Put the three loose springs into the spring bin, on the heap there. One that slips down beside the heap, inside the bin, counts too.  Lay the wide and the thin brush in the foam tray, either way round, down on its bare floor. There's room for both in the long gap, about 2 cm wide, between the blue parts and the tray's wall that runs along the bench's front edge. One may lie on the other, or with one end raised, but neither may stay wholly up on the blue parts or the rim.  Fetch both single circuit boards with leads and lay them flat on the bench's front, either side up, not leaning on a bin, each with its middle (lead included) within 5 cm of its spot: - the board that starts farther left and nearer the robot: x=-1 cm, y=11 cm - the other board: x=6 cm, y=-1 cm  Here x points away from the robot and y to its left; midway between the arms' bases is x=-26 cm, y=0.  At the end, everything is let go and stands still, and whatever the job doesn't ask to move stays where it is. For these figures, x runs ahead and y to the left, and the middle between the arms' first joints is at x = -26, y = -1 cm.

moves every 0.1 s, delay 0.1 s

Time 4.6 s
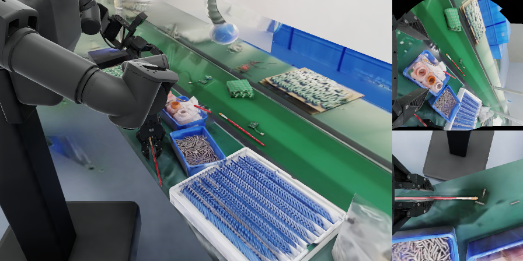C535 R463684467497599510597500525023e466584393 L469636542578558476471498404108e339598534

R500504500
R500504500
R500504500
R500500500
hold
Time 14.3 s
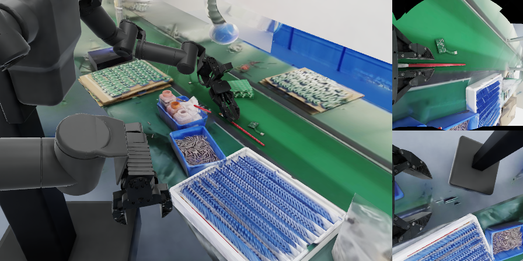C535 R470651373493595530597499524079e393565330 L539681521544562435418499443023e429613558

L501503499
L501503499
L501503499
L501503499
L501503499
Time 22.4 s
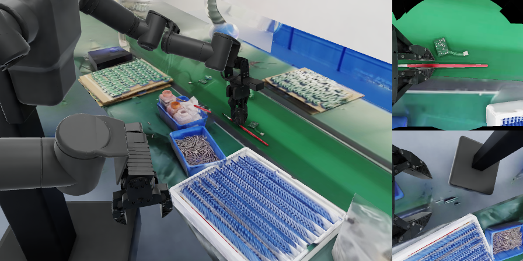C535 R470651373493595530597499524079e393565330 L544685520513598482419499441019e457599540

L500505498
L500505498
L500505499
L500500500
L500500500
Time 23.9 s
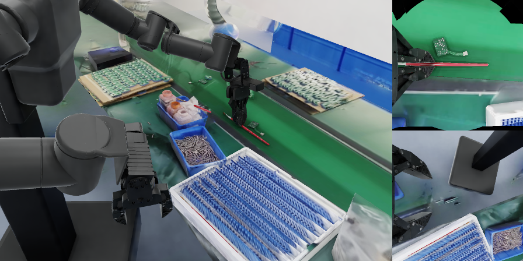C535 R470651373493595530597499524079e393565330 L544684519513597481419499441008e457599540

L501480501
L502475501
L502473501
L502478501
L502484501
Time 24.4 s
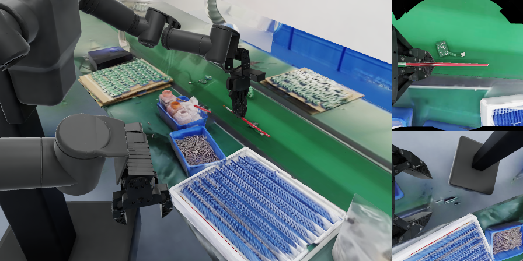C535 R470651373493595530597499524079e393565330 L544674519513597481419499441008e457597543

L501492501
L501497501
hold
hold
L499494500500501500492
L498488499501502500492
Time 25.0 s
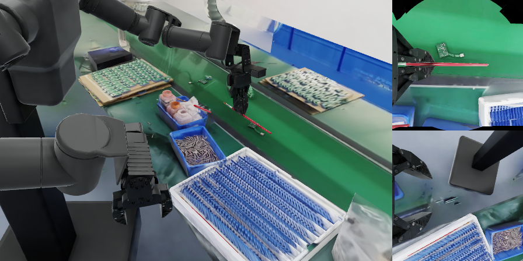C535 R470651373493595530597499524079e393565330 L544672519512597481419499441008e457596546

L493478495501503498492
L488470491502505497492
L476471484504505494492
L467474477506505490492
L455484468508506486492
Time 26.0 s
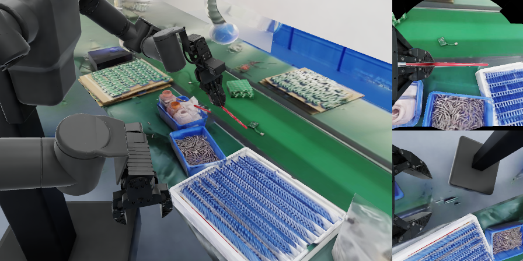C535 R470651373493595530597499524079e393565330 L520654501542590496418536456008e434612545

L399510445504499495492e370573403
L392516455502495503492e373549410
L396519460500494508492e387525422
L409520460497496511492e410505441
L434520464495499511492
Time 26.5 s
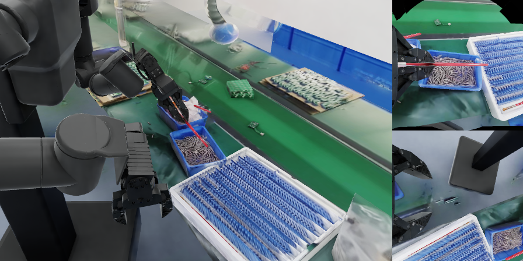C535 R470651373493595530597499524079e393565330 L481658478543590497418538457008e398631518

L450519469495500509492
L464527477494500511492e482496490
L473535483493500514492
L487539494493499515492
L495540499493499515492
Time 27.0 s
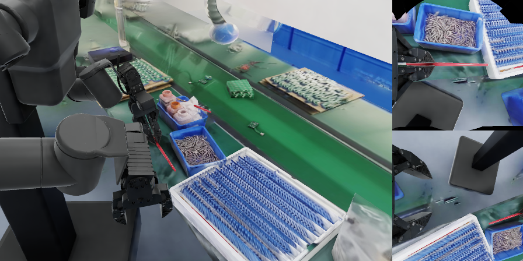C535 R470651373493595530597499524079e393565330 L463673466521596485412512454008e386630510

L502532504495499510492
L503525504497499507492
L502514503499500504492
L502507503
L502503501500500500514e507501508
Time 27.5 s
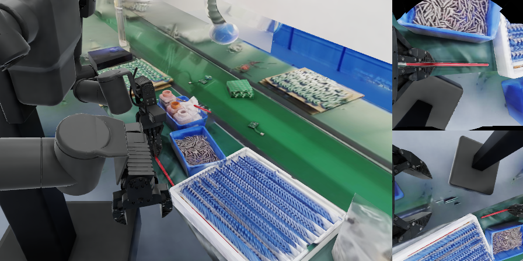C535 R470651373493595530597499524079e393565330 L464684466510597480411499453008e390631513

L501502501500500500513e508501509
L501500501501500499511
hold
hold
hold
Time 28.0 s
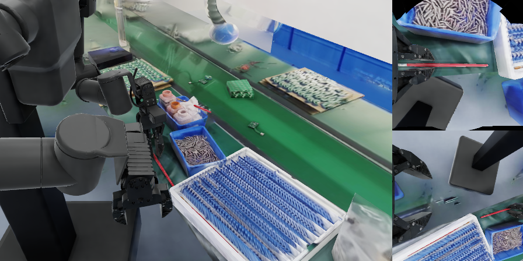C535 R470651373493595530597499524079e393565330 L464684467511597480412500453020e392631515

hold
L500496501
L501491501500500499500
L503479501499500494500
L503470502500501490500
L506464505499501487537
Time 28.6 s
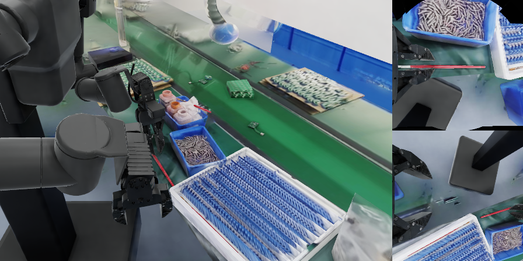C535 R470651373493595530597499524079e393565330 L465677468518596481412507453020e391631516

L511461507498501486537
R499501507500500500460 L524467512495498488528e496499507
R499502513499499500460 L534476514493497492511e507501507
R497505527498497500460 L547486520491495497500
R496508537498497500470 L558491523489494499500
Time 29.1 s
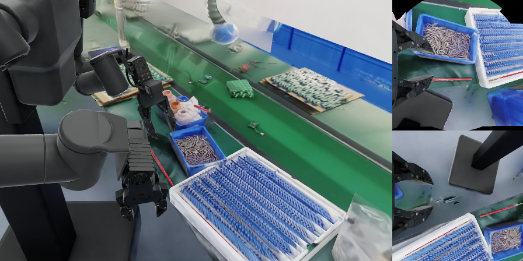C535 R471652378494596529597499524041e398563331 L477664472532590471415514450057e393631521

R494510550497495500482 L564493527489493499500
R493511558496494500491 L564494528489492500500e544497517
R491512562496493500500 L563496529490492500500e544495517
R490513560496493500500 L563497532491492500500
R489513560495493500500e572492528 L560502533493492499500
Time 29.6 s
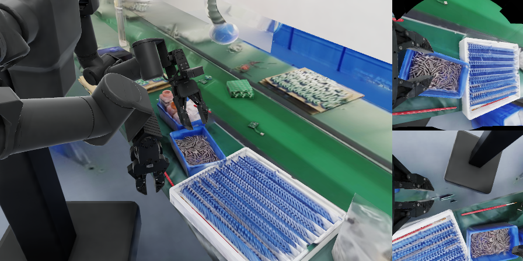C535 R470657406494597523595498530024e422555335 L507663483535583457421501439057e412630527

R491512561495493500500e570505536 L558505535495492499500
R489513565497493501500 L554509536497492499500e533489512
R491513564497493500500 L554510538499491498500e534487516
R493515562497493499500 L552511541500491499500
R494517562497494499500 L552511538499492499500
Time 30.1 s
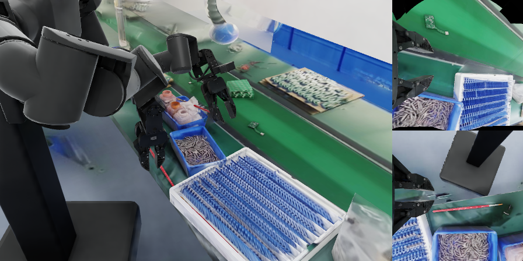C535 R468663436494599515592499540024e453558356 L534669501542581458430499428057e427625529

R494522559497495499500e535538560 L551512537498492498500
R494525557497495499500e525540559 L550512535498492498500e535479510
R492525545498496500500 L541513530499494499500e532478513
R495523536 L534511528501496500500
R498518520 L521509516
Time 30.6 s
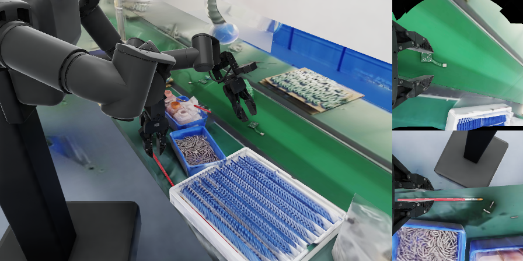C535 R466674460495599510589499546024e467571381 L556676516548579462439499421057e442617532

R498513511499499500500 L513505510499498499500
R499506503 L507502504
R498503501 L503500501e502497506
L502497499e501497506
L501498502
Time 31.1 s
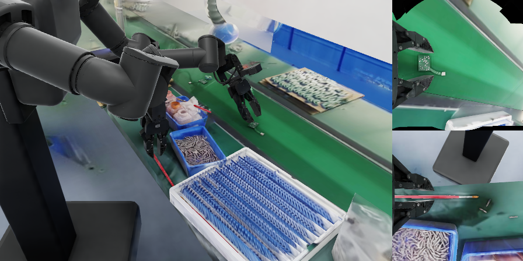C535 R466677462495599509589500546024e468575386 L559678519549579462440499420057e446614533

L502498500
L501498500
L501498500
L501498500
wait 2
R500503500
R500506500
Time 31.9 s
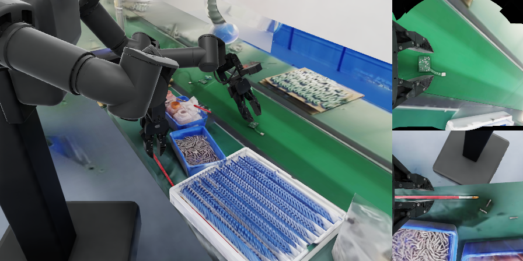C535 R466678462496599509589500546024e468575386 L559678519549578462440499420057e446614533

R499510500
R499514500
R498514500
R498512500
R499507501
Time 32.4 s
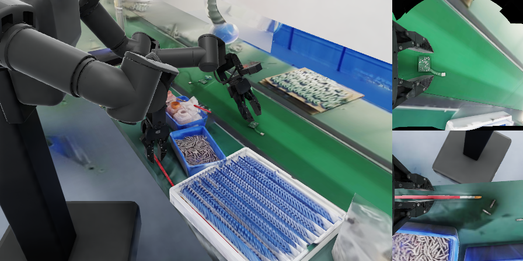C535 R466684462496600509589500546024e467578387 L559678519549578462440499420057e446614533

R499505500
R499502501500501500476
R499501501500501501476
R499500501500500501485
R500499500500500500492
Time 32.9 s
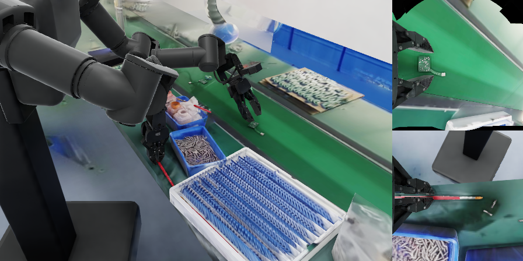C535 R466685462495600509589500546008e467579387 L559678519549578462440499420057e446614533

R499495500500500500492
R499491500501500500492
R500481501e500495494
R501473500
R502467502
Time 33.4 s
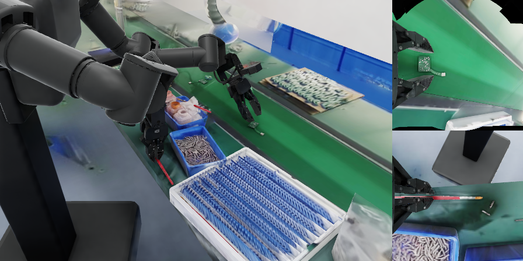C535 R465679462495599509589500546008e467577386 L559678519549578462440499420057e446614533

R501465502
R502472502
R502480502
R501490500
R500496500
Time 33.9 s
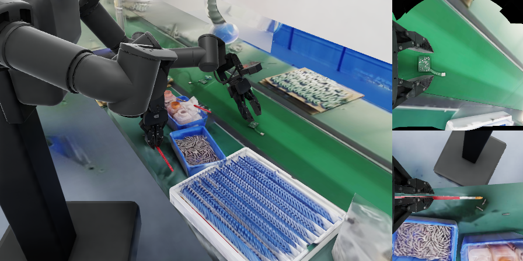C535 R466668462496599510589499546008e468571384 L559678519549578462440499420057e446614533

hold
hold
R503499494
R506498488499499500492
R515498476499498500492
R520497467499497499492
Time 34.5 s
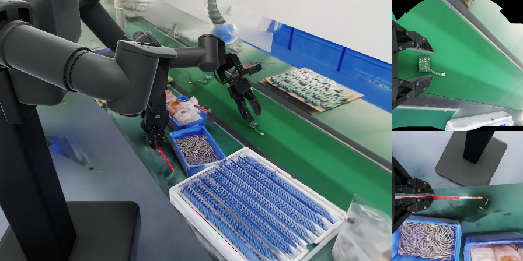C535 R468667458495599509588500548008e467567379 L559678519549578462440499420057e446614533

R529497452498497498492
R531496447498496499492
R535496442497497499492
R536495442497498498492
R535495442498498498492e475488464
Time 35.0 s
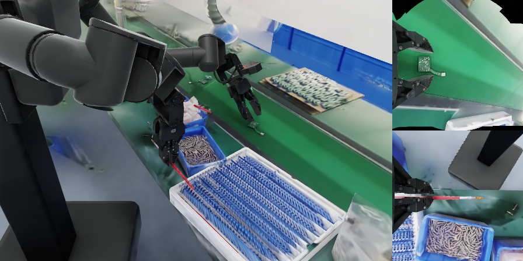C535 R482666433496600506584500554008e459556363 L559678519549578462440499420057e446614533

R534496443498497498492e474494467
R533497443498497499492
R533496444498497499492
R534497444498498498492
R532498446498498498492
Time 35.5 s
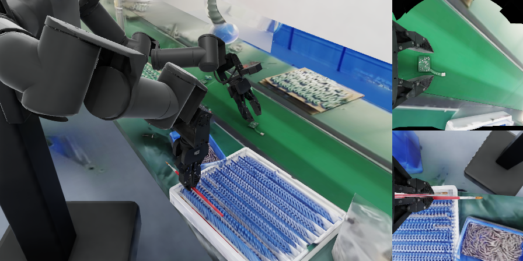C535 R498664406498600503580500560008e450552351 L559678519549578462440499420057e446614533

R525502456498498499492e491507491
R520504466498498499492e495509495
R511507482
R506507490
R502504497
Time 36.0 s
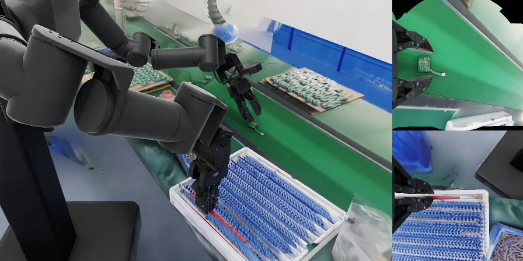C535 R507666391499600500579500562008e447554348 L559678519549578462440499420057e446614533

hold
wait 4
R500502500
R500504500
R500508500500499500492
R500511500
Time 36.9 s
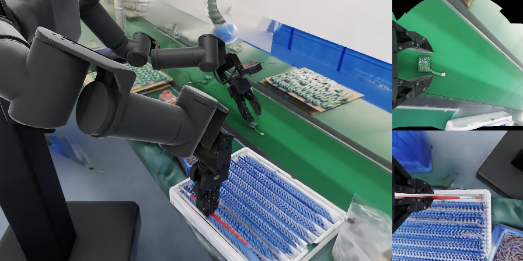C535 R507668391500600501578500563008e447555348 L559678519549578462440499420057e446614533

R499513500
R499514499
R499511499
R498507499
R499504500500500500514
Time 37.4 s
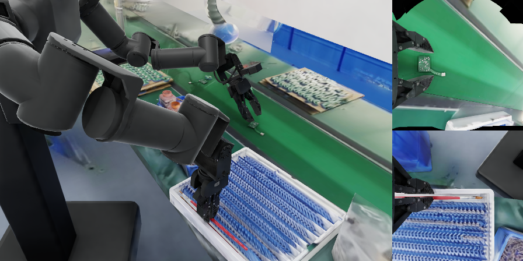C535 R507673391499600501578500563008e449557350 L559678519549578462440499420057e446614533

R499502500500500500509
R500501499500500500507
hold
hold
hold
